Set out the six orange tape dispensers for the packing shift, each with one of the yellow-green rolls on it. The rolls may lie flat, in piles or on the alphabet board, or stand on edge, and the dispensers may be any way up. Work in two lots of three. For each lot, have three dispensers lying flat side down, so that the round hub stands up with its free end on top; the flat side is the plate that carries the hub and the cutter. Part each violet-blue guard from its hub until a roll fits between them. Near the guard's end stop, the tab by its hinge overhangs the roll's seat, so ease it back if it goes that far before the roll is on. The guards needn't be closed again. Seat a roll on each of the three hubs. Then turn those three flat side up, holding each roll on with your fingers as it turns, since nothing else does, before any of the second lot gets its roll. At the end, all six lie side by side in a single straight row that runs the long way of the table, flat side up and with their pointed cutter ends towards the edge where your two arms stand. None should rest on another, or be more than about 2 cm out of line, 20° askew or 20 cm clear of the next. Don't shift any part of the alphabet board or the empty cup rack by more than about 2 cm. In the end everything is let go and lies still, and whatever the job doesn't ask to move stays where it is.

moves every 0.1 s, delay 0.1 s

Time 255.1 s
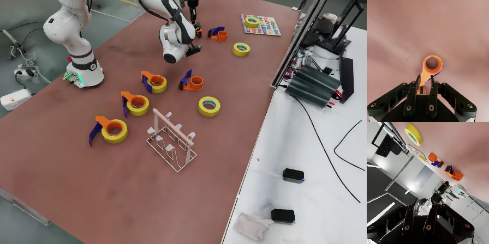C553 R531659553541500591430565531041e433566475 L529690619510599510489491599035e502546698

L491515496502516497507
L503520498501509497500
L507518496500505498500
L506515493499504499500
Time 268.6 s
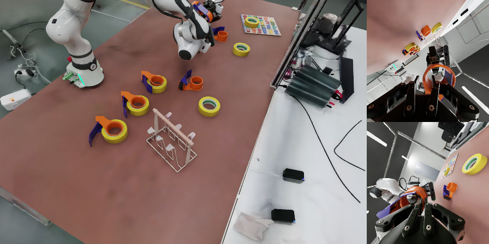C553 R548663563539501592539590482008e443576480 L537659567459500409575443466043e528557683

R496497500 L503501500
R496497500 L503501500
R496497500 L503501500
R497497500 L503501500
R497497499 L503501500
R498498499 L506501507
R498498498 L509501514
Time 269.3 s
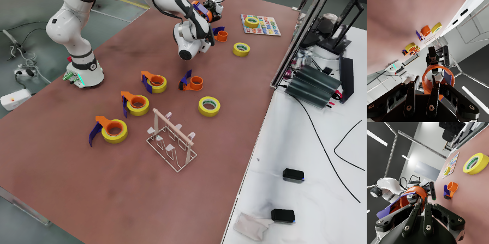C553 R547663563539500592539590483008e443576480 L537659567459500409575443466043e528557683

R496498492 L514501530
R493498486 L517500545
R491499482 L514500548
R488499479500500500492 L511498545
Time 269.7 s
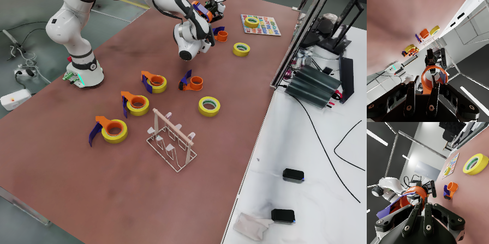C553 R547662562538500592540590483008e442576480 L543659573461500408575443468043e529557684

R487503486493500496492 L510497543
R486506493486500493492 L510497543500503499500
R484511501473498486492 L510497540500503499500
R482514506462496480492 L509497537500503500500
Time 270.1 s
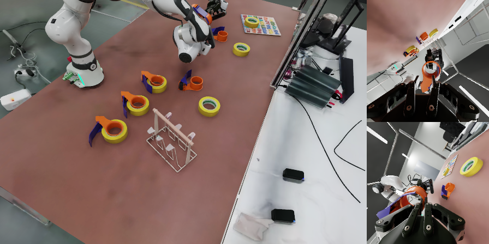C553 R547665558538504592544587478008e442575479 L549659584461500408576443468043e531556688

R479515509454492476492 L502498527500503500500
R477514509449488474492 L496498518500504500500
R477515507449483474492 L491499512500504500500
R477516505449479474492 L490498509501504500500
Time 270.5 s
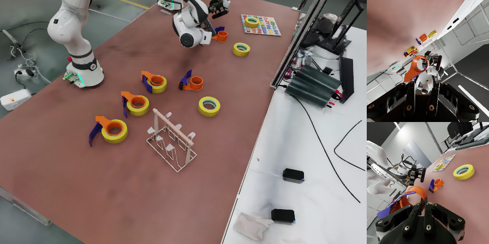C553 R544673562534537587565558450008e437570486 L553659589462500408576443469043e532556691

R479518502451475476492 L490499509501504500500
R482520501452472478492 L490499509501504500500
R484521501455469482492 L490499509501504500500
R487520501457468485492 L491499509501504500500
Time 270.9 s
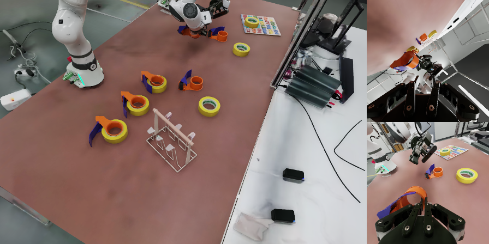C553 R538680565524571566589512455008e432567496 L553659589461500408576443469043e532556691

R490518502459465489492 L491499509501504500500
R493518503460463492492 L493498508
R494520505462461497492 L495498507
R497522506464460500492 L495498507
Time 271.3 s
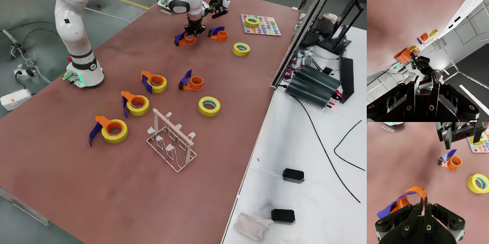C553 R533687567512593535599489495008e430568506 L552659590460500408575442467043e532556691

R501523505469465503492 L495499507
R504522505474470504492 L495499507
R507526503483479503492 L495499507
R508530502489485502492 L495499507
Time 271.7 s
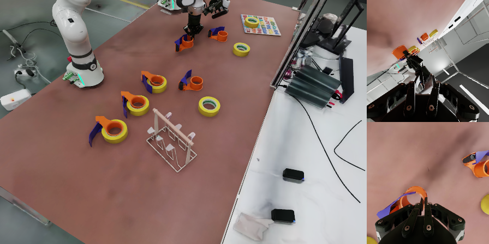C553 R529694569501600507594496533008e433575515 L552659590460500408575442467043e532556691

R508527498494491501492 L495499507
R506521497496495500492 L497498506
R505509497498497500492 L498498504
R505500499499497499492 L499498502
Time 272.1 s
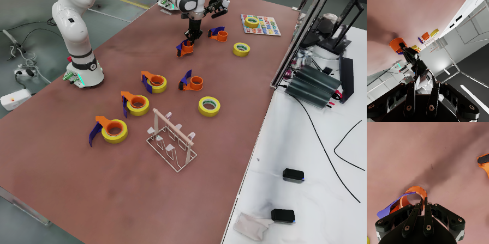C553 R530704569499600501591501541008e437582519 L551659591458501409574442466043e532555691

R505494500
R505493500
R504494499
R503495499
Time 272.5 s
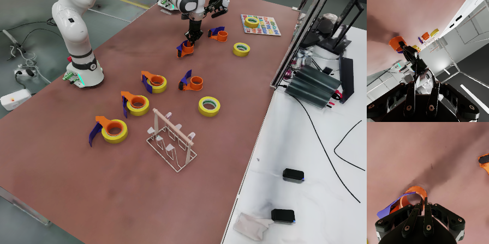C553 R531704569499600501591501542008e437583519 L551659592458501409574442466043e532555692

R503495498
R503495498
R503495498
R502495499
R500496500
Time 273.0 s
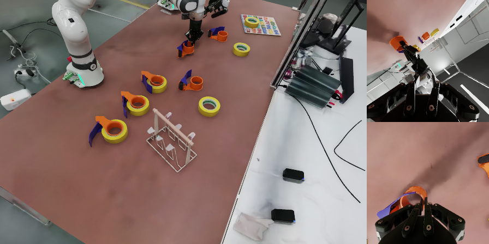C553 R532704569499600500590500543008e437583519 L551659592458500409574443466043e532555692

R499497501
R498498501
R498499500
R498499499
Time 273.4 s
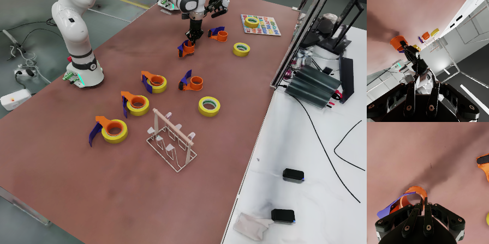C553 R532703569500600500590500543008e437583520 L551659592458500409574443465043e531555692

R498499499
R498499499
R498499500
R497499500
R497499500
R498499500
R498499499
R498499499
R498499499
R498499500
R498504499500503500492 L504502499501500496500
R498509498501504500492 L508505497502500492500
R498514497501506500492 L519511494506501479500
R498518497502508500492 L528516490508502468500
R498519498503509500492 L537520486511506456500
R498517499503508500492 L541523482513510450500
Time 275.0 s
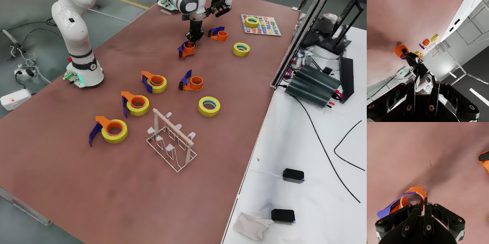C553 R532706568500600499591500541008e438584520 L556662591459515410562433460043e529554693

R497514500503507500492 L544525480514515447500
R497511501503505501492 L546526478515519447500
R497510502503505501492 L547529478515524449500
R497510503503505501492 L547531478516528451500
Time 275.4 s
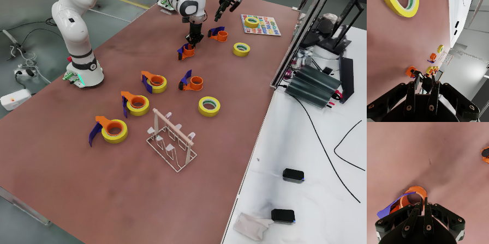C553 R533709567501600499592500539008e438585520 L570668588464551422515420441043e525552692

R497509503503504500521 L548535477517532454505
R498508504503504500521 L550540476519535457505
R497506504503504500521 L552544475521538461507
R497506503503504501509 L553546474523539465500
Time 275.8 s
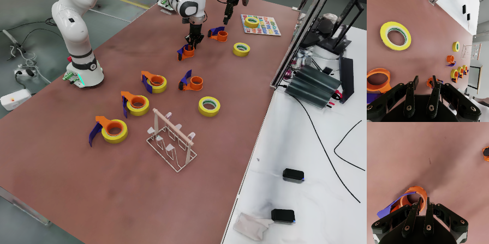C553 R533710567501600499592500539024e439586520 L584673585475580446457441432048e526555686

R497501503503504501500 L554546474525540469500
R497497503503504501500 L554546474526541472500
R496486502503504501500 L547543476526538479500
R495475501503504501500 L542540478525535483500
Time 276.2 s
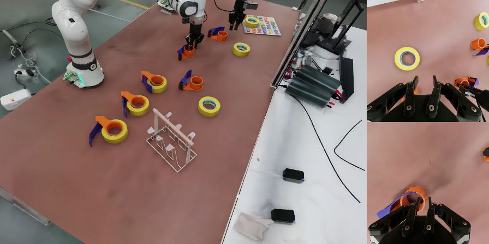C553 R533710567501600499592499539029e438585520 L599682581490597476417479448049e530564674

R487472494503501501492 L532541482520527489500
R479474486503499502492 L522543486515521493500
R465483473502495502485 L512541491510514497500
R454492463502491502492 L506538495507510499500
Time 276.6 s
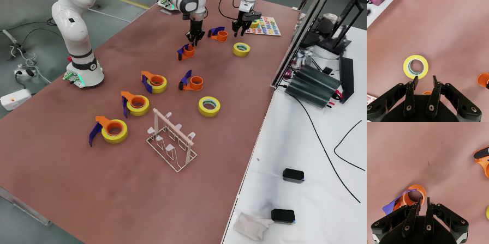C553 R533703566502600500592498540021e437581518 L608689576500600494406498466049e534576663

R451497461502491502484 L502528498505507500500
R452499464502491501491 L499520498504507500500
R461504474502493500487 L498514498504506500500
R470509483501495500495 L497512499504506501500
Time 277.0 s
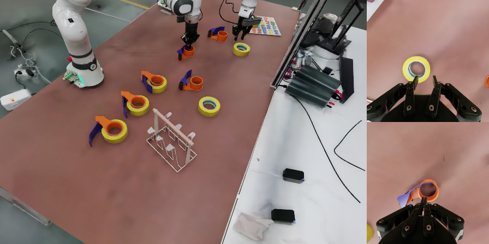C553 R524703556500600501588500548004e432574514 L610694576500600497405499468049e536580660

R479511490 L497513499504506501500
R486511495 L496514500504506501500
R490507498 L496515500504506501500
R493503498 L496516500504506501500
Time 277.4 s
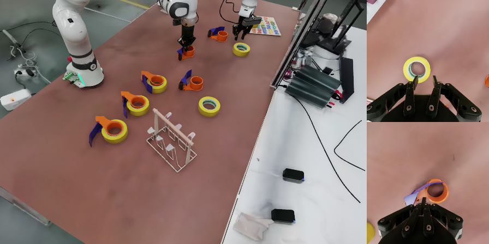C553 R519706553500600501586500550000e431571512 L610694575500600497405499468049e536580660

R491502508 L496516500504506501500
R488502518 L496516500503506501500
R484502526 L496516500503505501500
R482502530 L496516500503505501500
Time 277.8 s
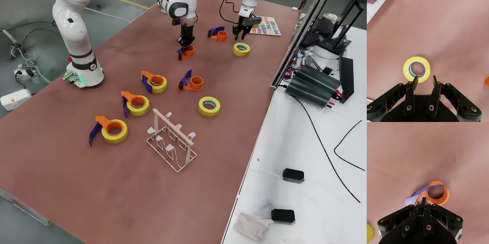C553 R517706555499600501586500552000e430571513 L610694575500600497405499469049e536580660

R480502530 L496516500503505501500
R479501529 L496516500503505501500
R477501527 L496516500503505501500
R474501524501503499500 L496514499503505500500
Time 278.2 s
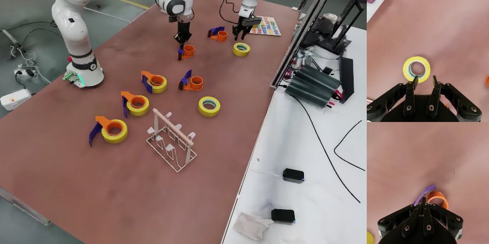C553 R512706565499600501585500553000e429571515 L610695576500600497405499470049e536581660

R480501515501503499500 L497510497502503500500
R486501506 L498504497
R491501499 L500500497
R493500496 L500498499
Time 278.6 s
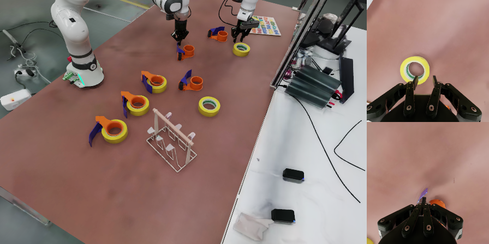C553 R508706571499600502585500552000e427571517 L609698575500600499404500472049e536583658

R493494496 L500498500
R494487497
R494473497
R494461497
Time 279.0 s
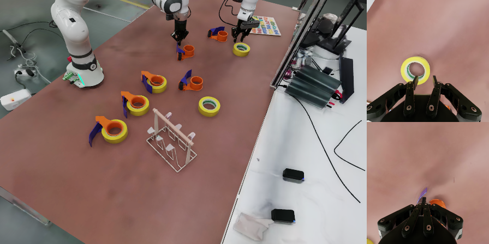C553 R508706571500600502586499552000e427571517 L609698575500600499404500472049e536583658

R492461496
R491465495
R490478495
R490489495
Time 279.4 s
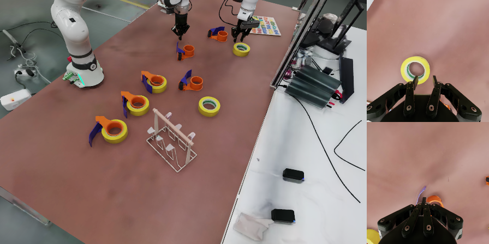C553 R509695571501600503586498552000e424567514 L609698576500600500404500473049e536583658

R490497495
R491500496
R491500496
R492499497
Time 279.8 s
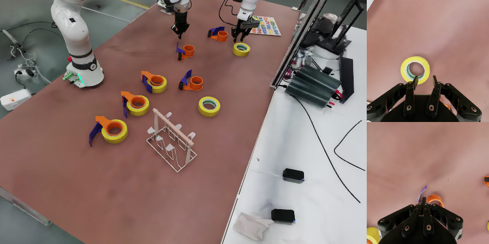C553 R508694571501600502586498552000e423566513 L609698576500600500404500473049e536583658

R493499497
R493498497
R493498497
R493498497
R493498497
R493498497
R494498497
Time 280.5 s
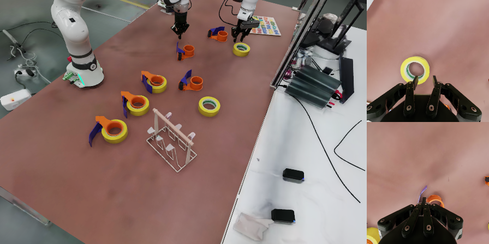C553 R508694570501600502586498551000e423566513 L609697575500600500404500473049e536583658

R495498497
R496498498
R497498499
R498499499
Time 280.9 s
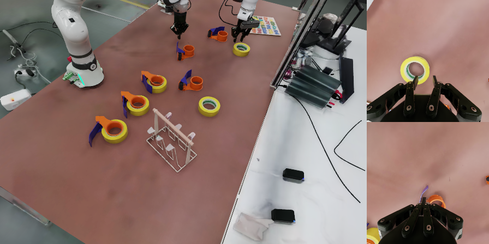C553 R507694570500600502586499550000e422565512 L609697575500600499404500473049e536583658

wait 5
R502497498502505499500 L500508499
R505496496505509498500 L500516498
R514491490514522496500 L500525497
R520488486522533495500 L501530494500500501500
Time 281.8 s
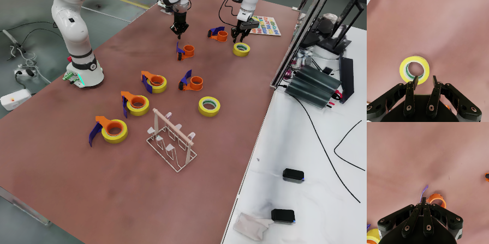C553 R508693569502600504589497545000e422564511 L609699576499600500404499473049e536584658

R526483479531545497500 L502530492
R530479473537553500500 L503529490
R532477471539554504514 L504522489
R524482477529538504507 L503513490497500499500
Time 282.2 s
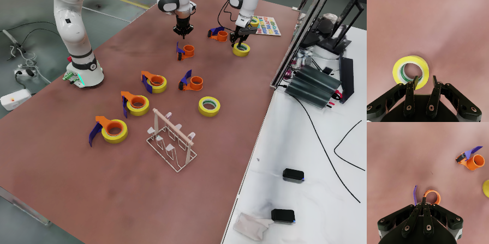C553 R516689564512594532599488498000e421561503 L608708576498600502404499473049e537589656

R524483478529536506506 L503508491497500499500
R518488489522526504494 L503504492497500499500
R524485487529531509510 L502501493497500500500
R530483481537537514510 L502501493
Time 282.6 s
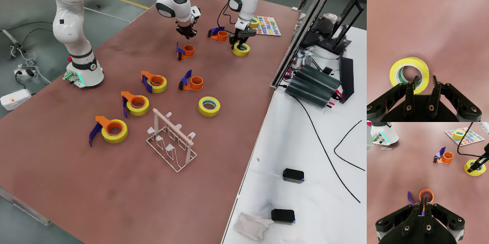C553 R522684557521583552591502460007e422559495 L608711575499600502404499473049e538591655

R537478476546540520520 L502501494
R545475471551540524510 L502501494
R551473470555536527520 L502502495497500500460
R555475472557534531510 L502502495497500500460
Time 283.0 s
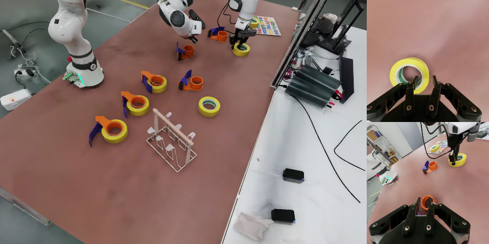C553 R528677549530560574565544438028e424560487 L609711575499600502404499473049e538591655

R557480475557528535520 L502502495497500500460
R559484475558524537510 L502502495498500500469
R557489479552517533518 L501502495498500500479
R555493482545513529508 L501502496498500500479
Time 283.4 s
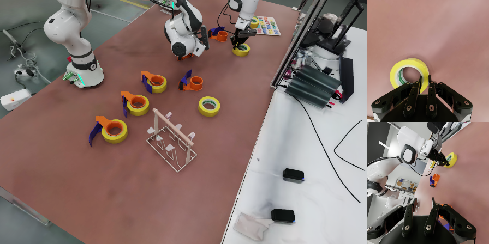C553 R537667541536525590524591465048e431565475 L609711575499600501404499473021e538591655

R551499498532509520508 L501495496498500500479
R548501512522507512500 L501487496
R542501521512506506500 L500469495497499500490
R536501521507505502500 L500452495496498501490
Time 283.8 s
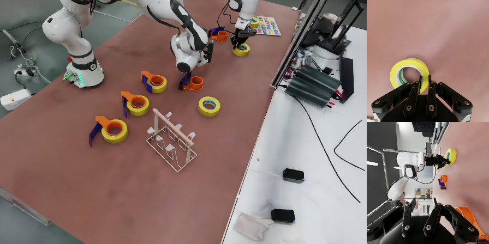C553 R545665539538504593501600495056e440575468 L609710574499600501404499473021e538591655

R530503513504505501500 L493442495491491504490
R526507504502506501500 L485439496487485508490
R524509498502506501500 L473442496481476514490
R523510495502507500500 L464447497477468519490
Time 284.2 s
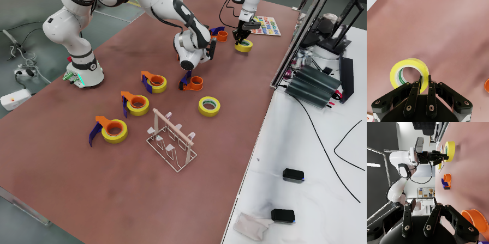C553 R547663545536502593500600498056e442577469 L608697570495599490406492467021e537584659

R523510495502507500500 L459449496474464524490
R523510495501506500500 L457450497474462527490
R522511495501506500500 L456449498476463531490
R522511495501506500500 L456449498478465534490
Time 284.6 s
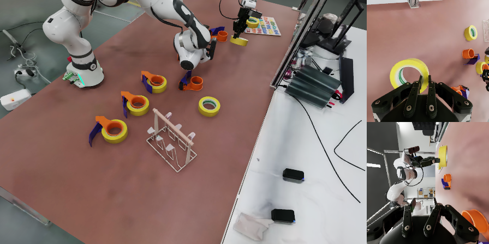C553 R548663545537501593500600499056e442577469 L599684564478588458429456445021e538573669

R522511495501506500500 L456448498479468537490
R522511496501506500500 L457448497480471539490
R522511496501506500500 L456449497481476542490
R519510497501505500500 L456448497481480543490
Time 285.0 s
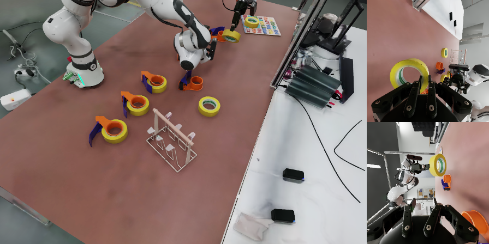C553 R549664544538502592499600499056e442577469 L588670560467562429475422443021e538566678

R516509498501504500500 L456448497482483546490
R515508498501504499500 L457448496483486548490
R514507499501504499500 L459452497486490547490
R514506499501504499500 L461455498487494545490
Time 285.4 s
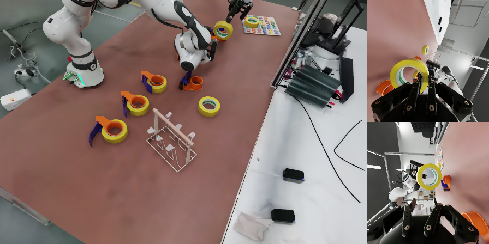C553 R550664544539501592499600499056e443578469 L577656556460527412524410462021e540564683

R514506499501504499500 L469465499491497535490
R514506499501504499500 L475474500494499527490
R514507499501504499500 L483484502498501517490
R514507499501504499500 L488490503500501511490
